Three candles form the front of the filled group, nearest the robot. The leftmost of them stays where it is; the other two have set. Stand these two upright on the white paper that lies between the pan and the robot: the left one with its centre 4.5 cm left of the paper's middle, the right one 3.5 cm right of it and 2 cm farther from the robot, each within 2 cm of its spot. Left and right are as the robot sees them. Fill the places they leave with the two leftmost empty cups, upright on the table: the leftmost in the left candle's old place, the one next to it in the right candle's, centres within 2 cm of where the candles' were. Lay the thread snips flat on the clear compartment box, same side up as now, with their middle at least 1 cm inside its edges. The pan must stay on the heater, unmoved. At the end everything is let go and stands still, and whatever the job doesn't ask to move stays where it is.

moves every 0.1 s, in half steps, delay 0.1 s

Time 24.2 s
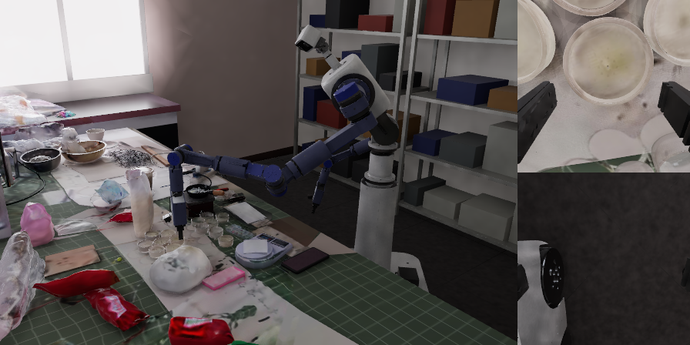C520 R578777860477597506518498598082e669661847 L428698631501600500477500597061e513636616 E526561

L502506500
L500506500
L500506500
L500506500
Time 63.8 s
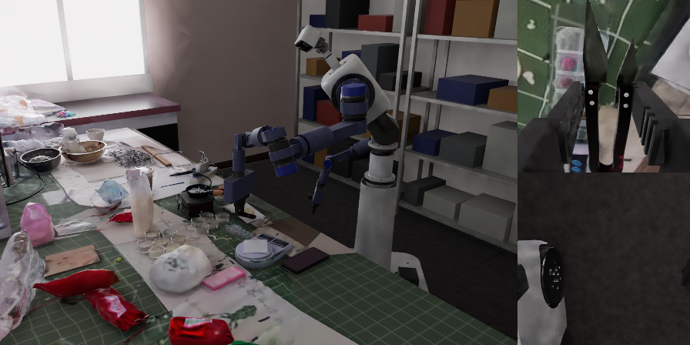C520 R578777860477597506517498598082e669661847 L481695660500600499557501582026e515595586 E526561

L503540456502518500490e518490479
L503524472500510500490e511496488
L502508490e503500496
hold
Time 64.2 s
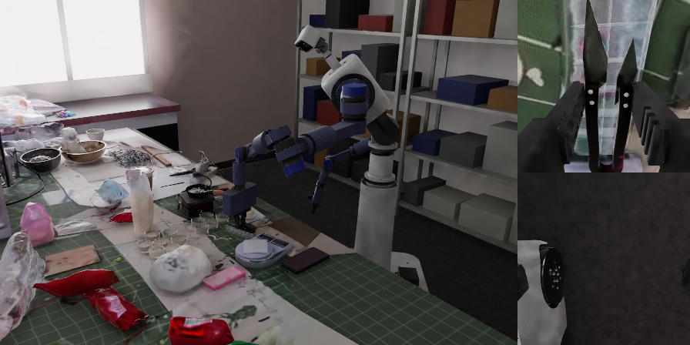C520 R578777860477597506517498598082e669661847 L482701654500600499563500577026e518594582 E526561

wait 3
L500508500
L500516500
L498514500
L500510500
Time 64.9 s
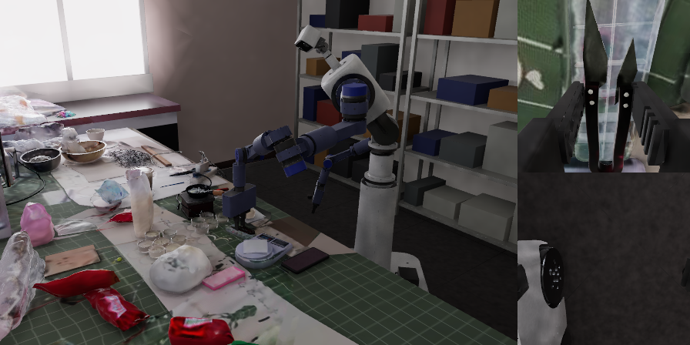C520 R578777860477597506517498598082e669661847 L482703653500600500563501578026e518594582 E526561

L500504500500500500517
L500500500500500500517
L500500500500500500508
hold
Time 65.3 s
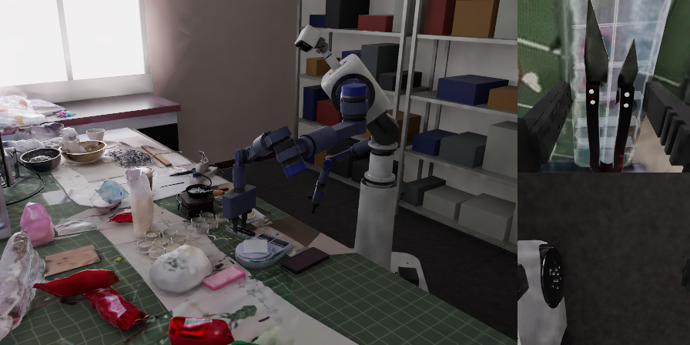C520 R578777860477597506517498598082e669661847 L482703653500600500563501577042e518594583 E526561

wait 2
L500476500
L500452502
L520436492502500500540
L543428478500500500540
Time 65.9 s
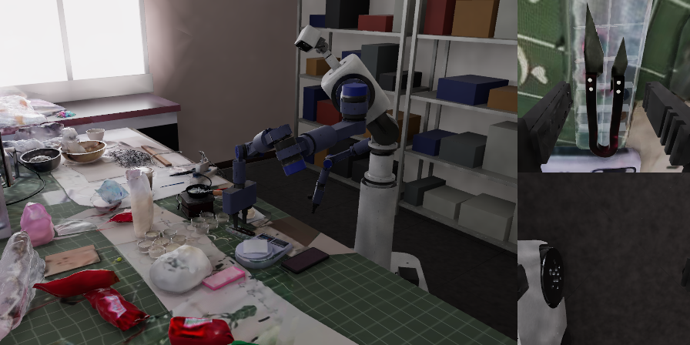C520 R578777860477597506518498598082e669661847 L484695654500600500564500577056e521592580 E526561

L557430470500500500526
L563432469500500500509
L561438469
L559440471
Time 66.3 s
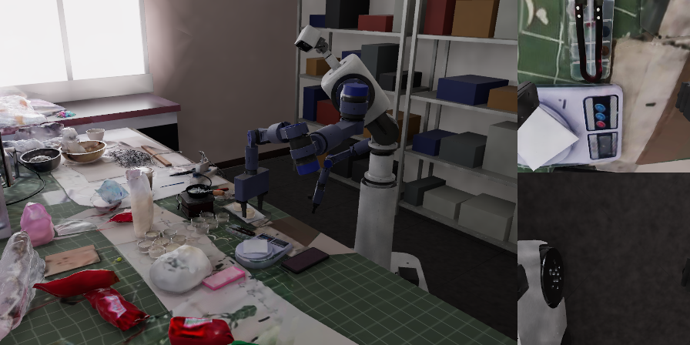C520 R578777860477597506518498598082e669661847 L497681647500600500565500576082e531588571 E526561

L532466484
L505494495
hold
hold
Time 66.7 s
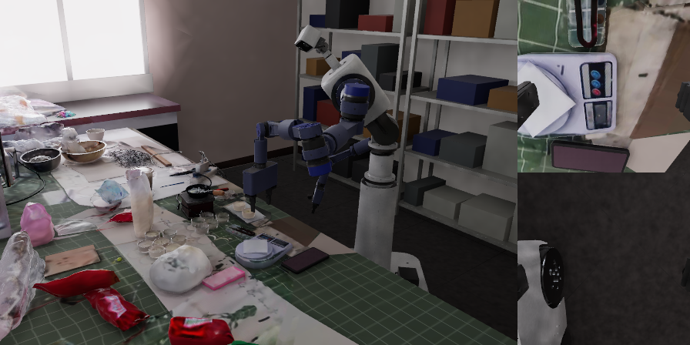C520 R578777860477597506517498598082e669661847 L502676644500600499564500577082e538588567 E526561

hold
hold
hold
hold
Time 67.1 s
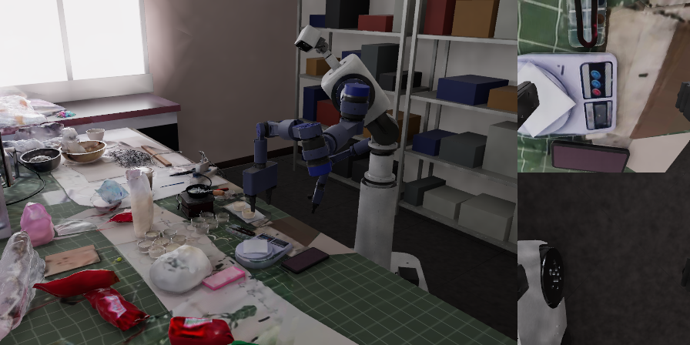C520 R578777860477597506517498598082e669661847 L502676644500600499564500577082e538588567 E526561

hold
hold
hold
hold
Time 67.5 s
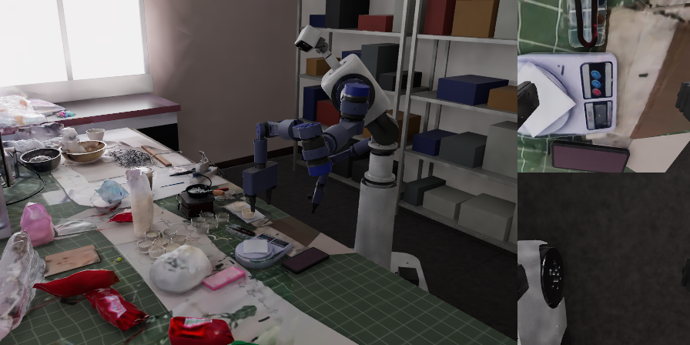C520 R578777860477597506517498598082e669661847 L502676644500600499564500577082e538588567 E526561

hold
hold
hold
hold
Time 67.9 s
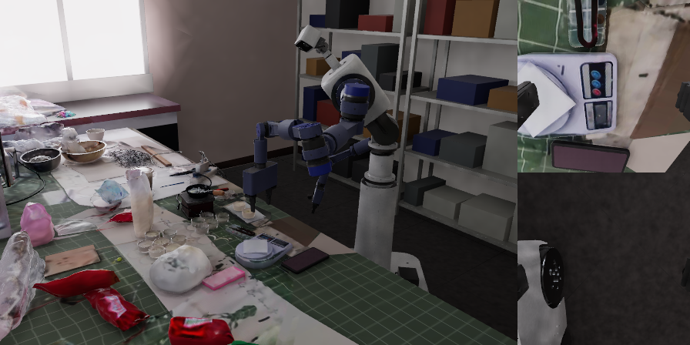C520 R578777860477597506517498598082e669661847 L502676644500600499564500577082e538588567 E526561

done
